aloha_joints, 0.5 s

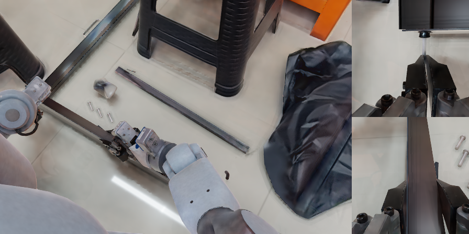R joints -32 63 -60 60 24 22 -32, 274 85 46, -10 86 -50, 99 12 0, 28. L joints 77 -54 15 -99 -68 31 -79, 207 323 41, 21 51 -84, 8 -86 -50, 3. Camera 83 -309 951, 35 27 -89, 61 -79 0
[1.337, -0.950, 0.253, -1.721, -1.192, 0.539, -1.373, 0.03, -0.559, 1.108, -1.039, 1.045, 0.411, 0.391, -0.551, 0.27]

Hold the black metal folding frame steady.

[1.278, -0.939, 0.224, -1.730, -1.387, 0.608, -1.428, 0.00, -0.559, 1.108, -1.039, 1.045, 0.411, 0.391, -0.551, 0.00]
